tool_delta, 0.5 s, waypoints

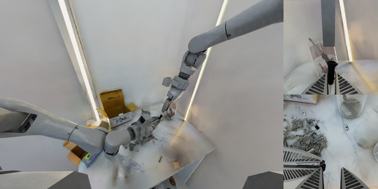R 160 385 454, -25 97 3, 72 17 67, 31. L 116 449 428, 70 28 65, 63 19 -75, 12. Base. Camera 603, 0 51 86, 100 0 0

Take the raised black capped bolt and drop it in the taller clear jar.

R493489507502501501502 L503503504501505501495 B500500500
